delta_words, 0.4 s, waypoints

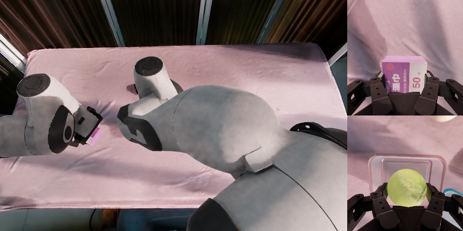R -65 772 319, 0 100 -2, 94 1 35, 62. L -302 736 251, 0 100 0, -48 0 -88, 56. Camera 846, -1 92 40, 100 1 0

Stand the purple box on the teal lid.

R down 20 away 6 tipaway 1 close 40 L away 2 ccw 1 close 1
